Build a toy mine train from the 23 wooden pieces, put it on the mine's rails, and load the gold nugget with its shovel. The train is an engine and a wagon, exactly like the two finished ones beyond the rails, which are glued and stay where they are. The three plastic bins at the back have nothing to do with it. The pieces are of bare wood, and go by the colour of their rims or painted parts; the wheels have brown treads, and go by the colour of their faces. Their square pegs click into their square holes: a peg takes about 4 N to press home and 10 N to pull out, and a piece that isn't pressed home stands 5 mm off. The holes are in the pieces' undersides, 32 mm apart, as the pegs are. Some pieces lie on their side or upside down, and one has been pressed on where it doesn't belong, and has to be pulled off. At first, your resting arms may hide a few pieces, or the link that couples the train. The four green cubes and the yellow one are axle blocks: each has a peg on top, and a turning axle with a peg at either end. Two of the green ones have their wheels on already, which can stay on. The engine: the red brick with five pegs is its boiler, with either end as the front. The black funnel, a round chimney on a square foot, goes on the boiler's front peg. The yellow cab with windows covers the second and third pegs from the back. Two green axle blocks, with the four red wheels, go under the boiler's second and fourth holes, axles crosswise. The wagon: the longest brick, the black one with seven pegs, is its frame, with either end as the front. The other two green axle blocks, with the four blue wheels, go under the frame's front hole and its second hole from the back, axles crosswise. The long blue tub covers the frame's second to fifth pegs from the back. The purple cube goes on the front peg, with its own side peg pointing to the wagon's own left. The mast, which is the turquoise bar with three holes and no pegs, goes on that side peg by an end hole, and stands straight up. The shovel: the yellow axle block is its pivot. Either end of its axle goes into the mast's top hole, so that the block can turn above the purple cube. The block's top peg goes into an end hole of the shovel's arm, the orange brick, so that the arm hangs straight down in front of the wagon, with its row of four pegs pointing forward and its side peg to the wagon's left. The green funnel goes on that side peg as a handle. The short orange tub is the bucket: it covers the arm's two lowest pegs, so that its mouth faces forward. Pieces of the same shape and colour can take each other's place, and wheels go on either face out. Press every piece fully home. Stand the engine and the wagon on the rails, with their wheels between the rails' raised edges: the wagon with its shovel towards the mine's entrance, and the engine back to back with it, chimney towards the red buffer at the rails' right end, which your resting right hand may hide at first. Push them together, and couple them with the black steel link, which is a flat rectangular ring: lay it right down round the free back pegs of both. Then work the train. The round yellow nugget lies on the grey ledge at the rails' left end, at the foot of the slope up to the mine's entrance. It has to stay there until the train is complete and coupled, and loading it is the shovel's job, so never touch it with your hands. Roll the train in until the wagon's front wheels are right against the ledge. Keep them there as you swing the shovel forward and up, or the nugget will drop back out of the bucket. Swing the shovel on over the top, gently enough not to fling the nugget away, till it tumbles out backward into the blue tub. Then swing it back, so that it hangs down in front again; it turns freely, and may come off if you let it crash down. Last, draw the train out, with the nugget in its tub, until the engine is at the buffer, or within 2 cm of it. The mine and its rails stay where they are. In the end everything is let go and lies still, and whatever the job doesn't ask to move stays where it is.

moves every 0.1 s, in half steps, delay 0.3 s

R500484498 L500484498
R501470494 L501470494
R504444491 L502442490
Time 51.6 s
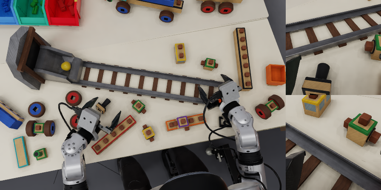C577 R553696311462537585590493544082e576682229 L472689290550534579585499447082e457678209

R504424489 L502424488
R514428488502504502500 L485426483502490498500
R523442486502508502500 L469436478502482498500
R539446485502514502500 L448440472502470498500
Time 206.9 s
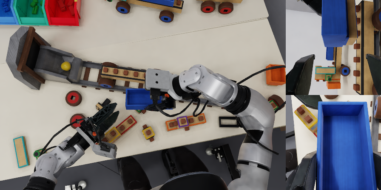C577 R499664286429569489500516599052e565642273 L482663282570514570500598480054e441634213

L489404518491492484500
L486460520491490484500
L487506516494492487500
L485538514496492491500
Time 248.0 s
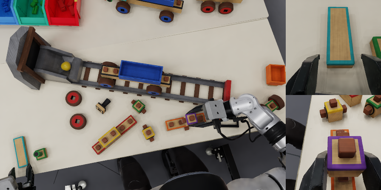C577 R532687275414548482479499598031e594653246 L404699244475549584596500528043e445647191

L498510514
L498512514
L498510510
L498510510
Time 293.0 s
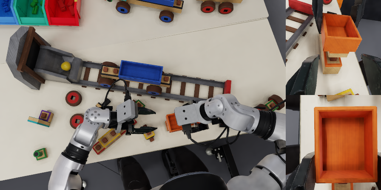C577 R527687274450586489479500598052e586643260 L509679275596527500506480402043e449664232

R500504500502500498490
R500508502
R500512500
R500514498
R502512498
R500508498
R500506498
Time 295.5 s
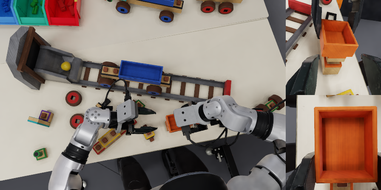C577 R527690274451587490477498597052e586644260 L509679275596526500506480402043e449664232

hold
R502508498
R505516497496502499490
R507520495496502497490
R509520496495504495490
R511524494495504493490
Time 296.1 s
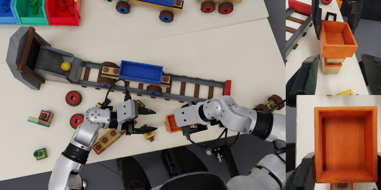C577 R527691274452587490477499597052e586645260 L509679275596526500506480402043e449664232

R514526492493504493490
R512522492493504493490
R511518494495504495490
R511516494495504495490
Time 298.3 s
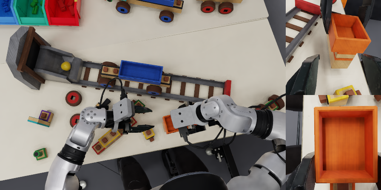C577 R523684272452587489475498597052e583643263 L505677277596529506512480403043e447662231

R443472455498488498490 L446468531504472503500
R443476455498490498490 L443476532501472504500
R443484457498490500490 L441486532501472504500
R448490462500492498490e428490513 L446494529499474504500
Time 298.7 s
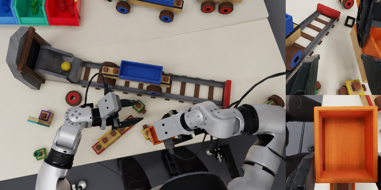C577 R512678264453587484465499594052e571643270 L497670282593531520526482405043e444657229

R454496471500492498490e446480506 L453498526501476504500
R464500473498494498490 L460498521502480502500
R474504477496494499490 L471498515502486502500
R479502482 L475498514502488500500
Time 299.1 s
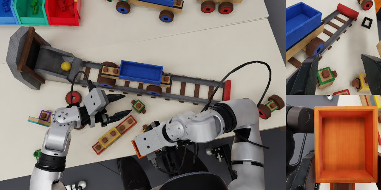C577 R501675256454587481459498591052e556644274 L488668287588534533540483410043e442654227

R482504489502496498490e488474500 L477502512502488502500
R482504485e490468500 L477502512502488502500
R486504489500496500490 L478502510502490502500
R485506483494496499490 L480502511502492502500
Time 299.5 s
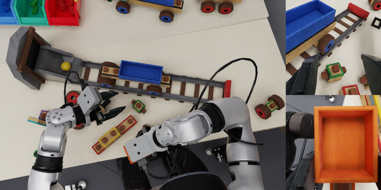C577 R496676253455587479456499590052e551643274 L484669289585535539547484413043e442653226

R484502487 L478502508502492502500
R484502489500496502490e490476498 L480502509502492502500
R487500492e496470499 L482502507502492502500
R493500493 L487500506502494502500
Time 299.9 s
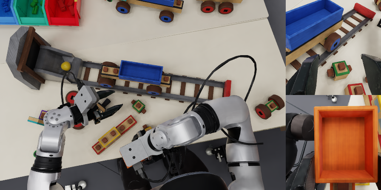C577 R494677251457587477454500589052e549639274 L482669290583536543551484415043e442654225

R497500491 L489500504
R498498498 L491498503
R498496500 L491498503
R498496500 L491498503
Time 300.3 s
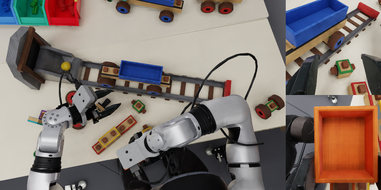C577 R492678250456587477452499588052e548637274 L480670291582536545552485416043e442654225

R498496500 L493498503
L496500501
hold
hold
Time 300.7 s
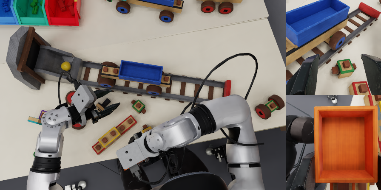C577 R492678250456587477452499588052e548636274 L480670291581536546553485417043e442654225

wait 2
R489502516
R482504529500500498490
R479508539
R482510531
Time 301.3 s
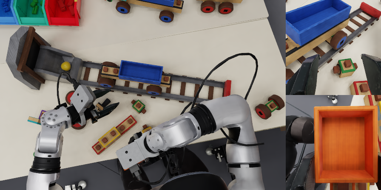C577 R492677249456587476452500588052e548636274 L479670291581536546554485417043e442653225

R485508526
R486506522502498498490
R488506520
R489506516
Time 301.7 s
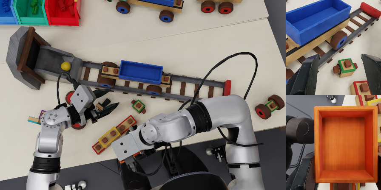C577 R489678254457587476452501588052e547635274 L479670291581536546554485417043e442653225

R494508511
R497510506
R500512502
R500514502
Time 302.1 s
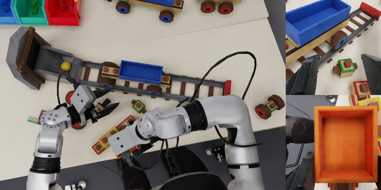C577 R487679257458587476452501588052e546635274 L479670291581536546554486417043e442653225

R500510500
R498506500
hold
hold
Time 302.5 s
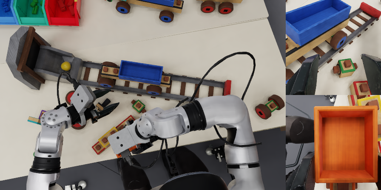C577 R487681257458587476452501588052e546636274 L479670291581536546554486417043e442653225

hold
hold
R499502504
R499502506
R499504504
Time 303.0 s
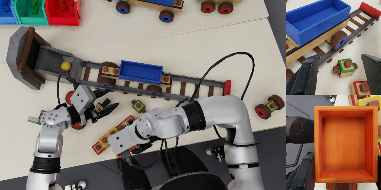C577 R487681257458587476452501588052e545636274 L479670291581536546554486417043e442653225

R500504502
R500506500
R500506500
R500506500
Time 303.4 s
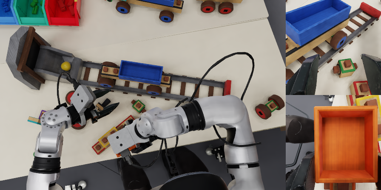C577 R487681258458588477452500588052e545636274 L479670291581536546554486417043e442653225

R500506500
R500504500
hold
hold
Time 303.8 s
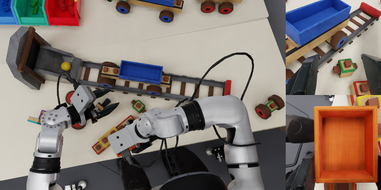C577 R487682258458588476452501588052e545637274 L479670291581536546554486417043e442653225

hold
R500506498
R502512498
R505516497498500498490
R505516497
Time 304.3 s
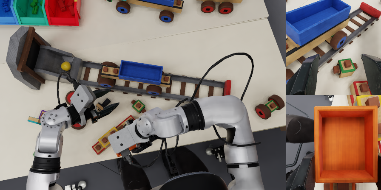C577 R487683258458588476452500588052e546637274 L479670291581536546554486417043e442653225

R505516497
R507520497499500496490
R507514497
R507510497
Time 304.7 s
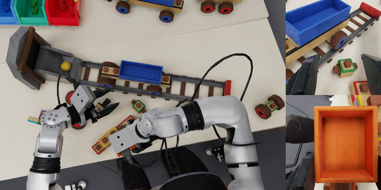C577 R487685258458588476452501588052e546638274 L479670291581536546554486417043e442653225

R507510497
R507510497
R502504498498500498490
R498496500500500500490
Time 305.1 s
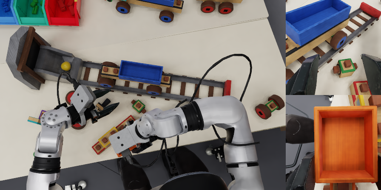C577 R487685258458588476452501588052e546639274 L479670291581536546554486417043e442653225

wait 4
R500490500
R500482500
R500468500
R500458500
R500468500 L492496499506492499500
R500484498 L484492499511482498500
R500496500 L474482497519472497500
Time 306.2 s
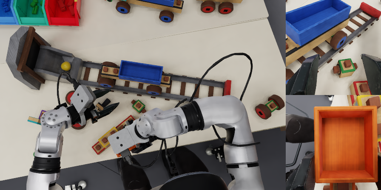C577 R487682258458588477452500588052e545637274 L479670291581536546554486417043e442653224

L470470499525468496500
L464466496525462494500
L463462493525460494500
L455462488519458495500
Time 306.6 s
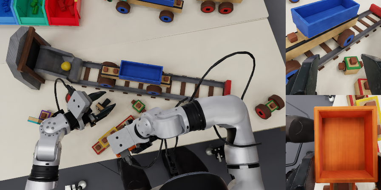C577 R487680258458588477452500587052e545635274 L475671290574534557564488424043e441653219

L452460483513458496500
L447464476505458497500
L444470472496460497500
L443478465488462500500
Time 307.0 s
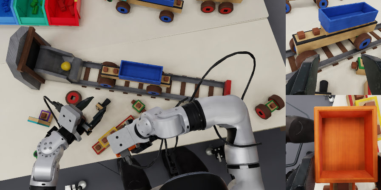C577 R487679258458588477452500588052e545635274 L467669287558528576581492442043e441651207

L442486461481464503500
L441496457477466506500
L441502453472468507500
L440512449468470508500
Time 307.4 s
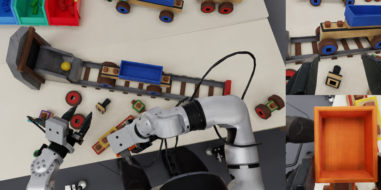C577 R487679258458588477452500588052e545635274 L457667281538533587593489464043e443647197

L439518444466472510500
L437526442465476512500
L436530440467476514500
L451524457476482510500
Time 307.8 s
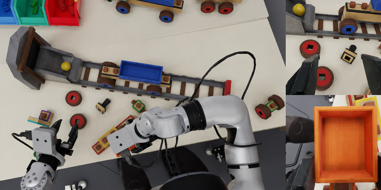C577 R487679258458588477452500588052e545635274 L447668273520549585598488484043e445645191

L449530456478482510500
L446538452475480512500
L445542447475480512500
L443546447476478508500
